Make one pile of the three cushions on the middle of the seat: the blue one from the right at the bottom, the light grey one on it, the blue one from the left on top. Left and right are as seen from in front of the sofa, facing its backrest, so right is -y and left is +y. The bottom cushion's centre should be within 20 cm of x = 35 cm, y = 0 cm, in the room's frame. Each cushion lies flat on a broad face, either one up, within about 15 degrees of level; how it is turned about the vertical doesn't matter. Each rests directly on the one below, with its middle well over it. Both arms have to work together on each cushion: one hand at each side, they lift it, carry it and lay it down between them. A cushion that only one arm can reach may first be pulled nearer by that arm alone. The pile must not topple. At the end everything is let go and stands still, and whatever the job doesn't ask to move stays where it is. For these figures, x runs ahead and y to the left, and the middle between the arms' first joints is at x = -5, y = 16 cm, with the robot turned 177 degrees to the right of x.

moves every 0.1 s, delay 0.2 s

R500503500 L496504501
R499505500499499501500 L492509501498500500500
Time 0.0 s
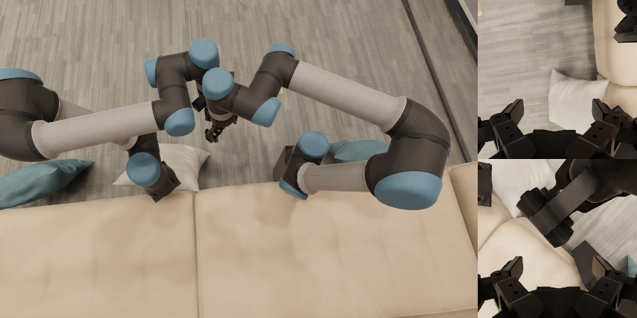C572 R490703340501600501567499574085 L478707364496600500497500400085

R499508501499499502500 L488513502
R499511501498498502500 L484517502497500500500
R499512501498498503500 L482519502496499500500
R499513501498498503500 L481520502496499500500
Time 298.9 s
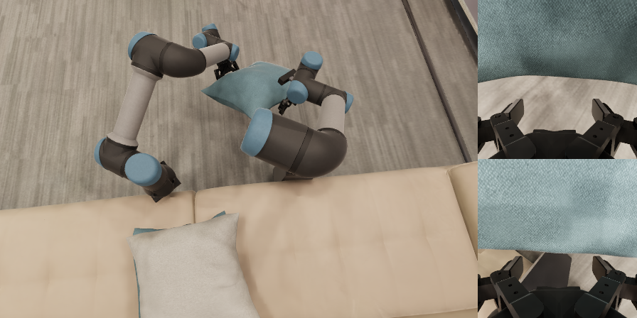C572 R559763395487598487575518564085 L493805459539565435425481436085

R495498496 L500491499
R495498497 L500492499
R495498497 L500492499
R495498497 L500492499
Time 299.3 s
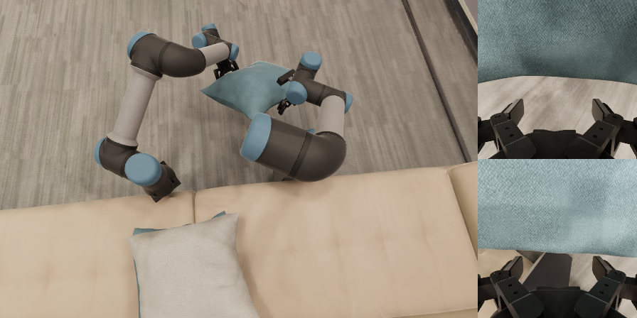C572 R558762395487598487575518564085 L492804459539565435425482436085

R495498497 L500492499
R495498497501501500500 L501492500
R495498497 L501492500501500499500
R495498497 L500492500
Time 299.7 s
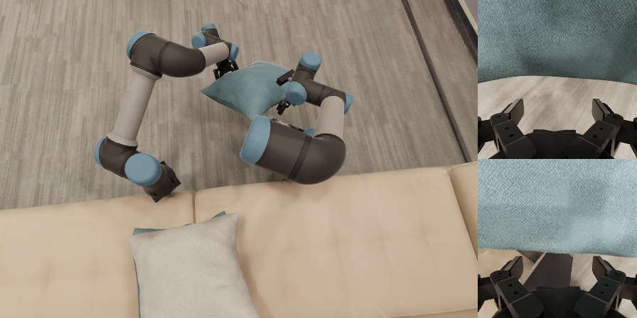C572 R557762394487598487575518563085 L492804458539565435425481436085

R495498497 L500492500
R495498498 L500492500
R496499498 L501493500
R496500499 L501493500
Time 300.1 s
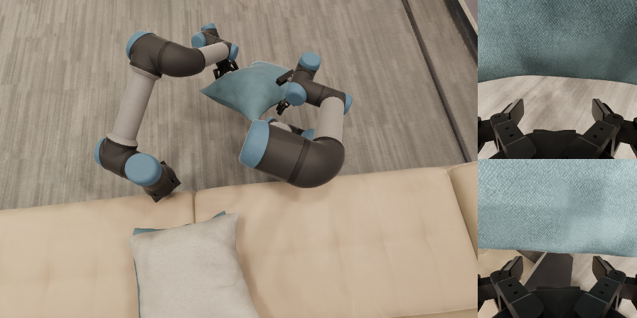C572 R557761393488598488576517563085 L492804458539565435425482437085

R497500499 L501493500
R497500499 L502494501
R497500499 L502494501
R497500500 L502494501
R497500500 L502494501
R497500500 L502494501
R498500500 L502494501
R498500500 L502494501
R498500500 L502494501
R498500500 L502494501
R498500500 L502494501
R494497496501500499500 L500491499501501498500
R491494493 L499488497501501497500
R487491490502501498500 L497485494502501497500
R485489487502501498500 L496483493502501497500
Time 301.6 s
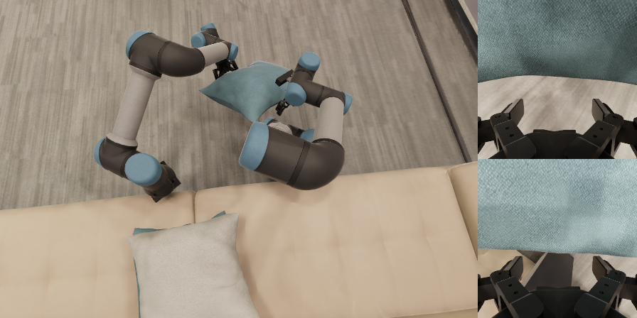C572 R556761393488599488576517563085 L491803458539566435425482437085

R484487486502502498500 L495481492502501497500
R484487485502502498500 L495481492502501497500
R483487485502502498500 L496480492502502497500
R483486486502502498500 L496480491502502497500
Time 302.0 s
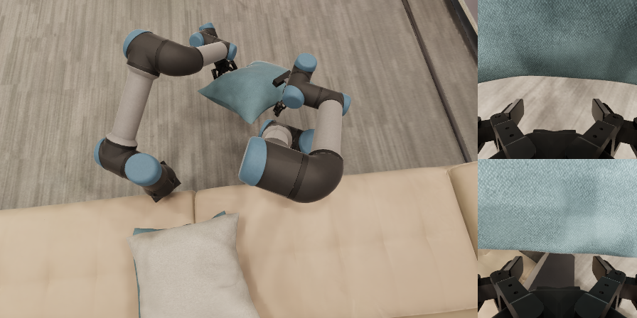C572 R553758390490599489577515562085 L490800456539566436424484437085

R487489489 L498483493502501497500
R487489489 L498483493502501497500
R488488488503501499500 L498482492502501497500
R487487487503501499500 L498481491502501497500
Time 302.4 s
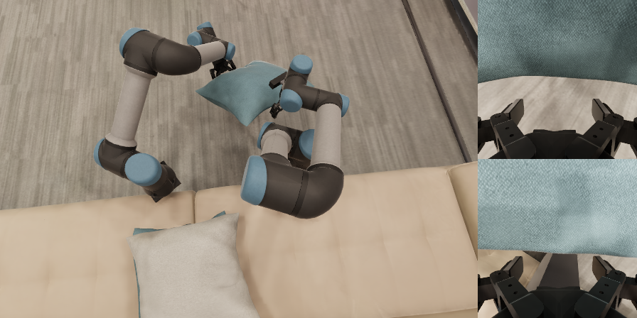C572 R550755387491599490578513561085 L488798455539566436422486438085

R486486486503501498500 L497480490502501497500
R486486485503501498500 L497479489502501497500
R486486485503501498500 L497479489502501497500
R486486484503501498500 L497479488502501497500
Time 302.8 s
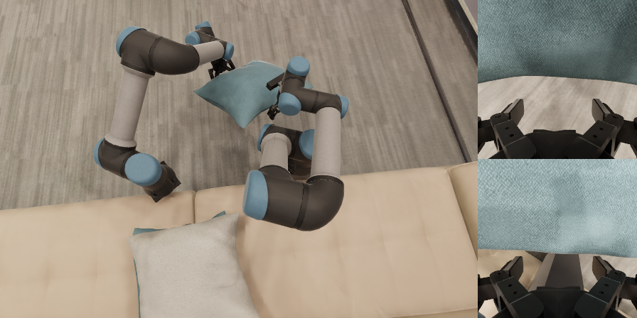C572 R547752383493599492579511561085 L487795452540566437421489439085

R486486484503502498500 L497479488502501497500
R489488488503501499500 L498482491502501497500
R489488488503501499500 L498482490502501497500
R490488487503501499500 L498481489502500497500
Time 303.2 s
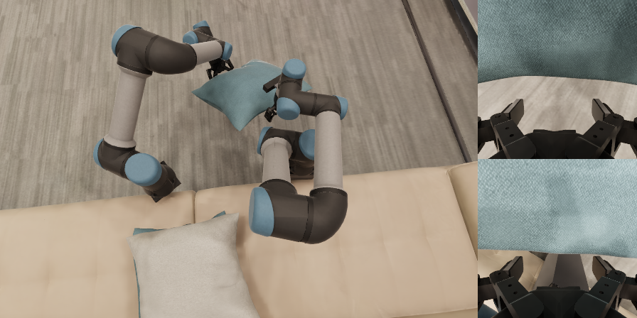C572 R543749379495600493579508560085 L485791450540567437421491440085

R489487486503501499500 L498480488503500497500
R489486484504501499500 L498479487503500497500
R488486483504501499500 L497478486503500497500
R488486483504501499500 L497478486503501497500
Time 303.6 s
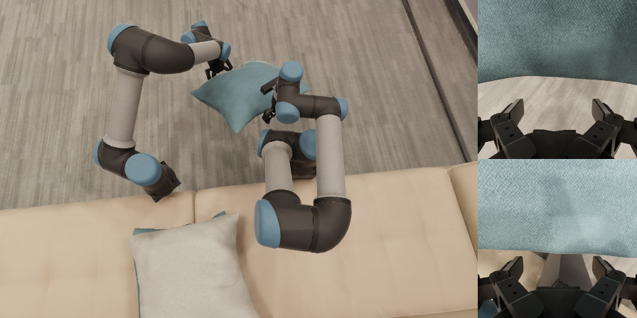C572 R541747376496600495580506560085 L484788448541567438420493440085

R488486483504501499500 L497478486502501497500
R488486483504501499500 L497478486502501497500
R491488487503501499500 L499482488
R492488486503500499500 L498481487502500498500
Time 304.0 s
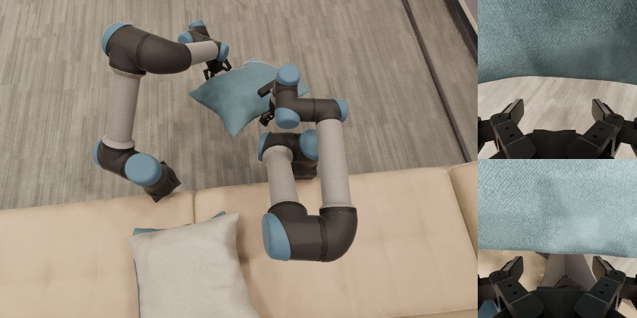C572 R539744372497600497580504559085 L482785445541568439420496441085

R492488485503500499500 L498480486502500498500
R492488484503500499500 L498479485503499498500
R492487482504500499500 L498478484503499498500
R492487482504500499500 L498477483503499498500
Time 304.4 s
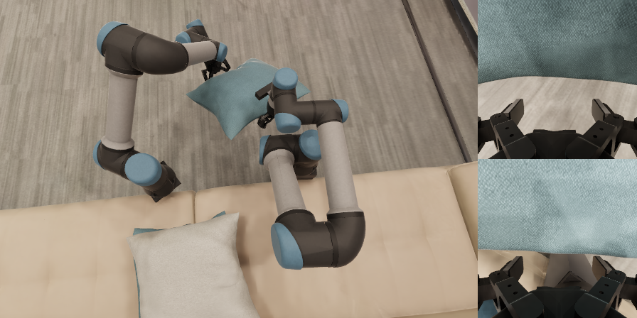C572 R537742369498600499580502559085 L481782442542568440419497441085

R492486481504500499500 L497477482503500498500
R492486481504500499500 L497477482503500498500
R492486481504500499500 L498477482503500498500
R493487481504500500500 L498477482503500498500
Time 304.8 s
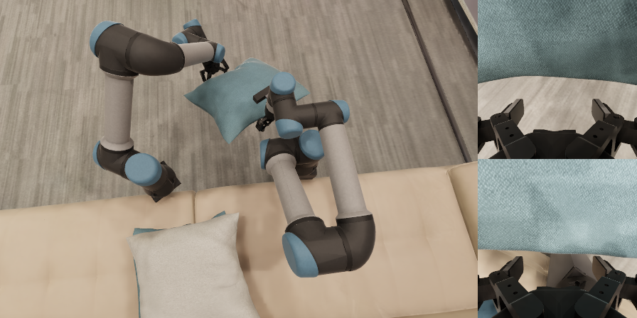C572 R535738364499600501580500559085 L479777438543569442420500440085

R494487481504500500500 L498477481503500498500
R494488481504500500500 L498477481503500498500
R495488481504500500500 L498478481503499498500
R495488481504500500500 L499478481503499499500
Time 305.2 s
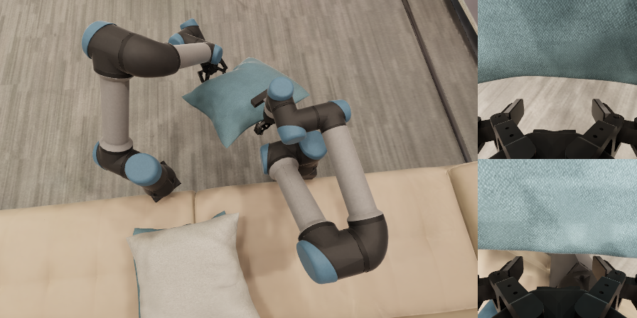C572 R533736359500600504580498560085 L478773435544570444420502440085

R495488482504500500500 L499478481503499499500
R495488482504499500500 L499478481503499499500
R496488482504499500500 L499478481503500499500
R497490486503499500500 L500482484
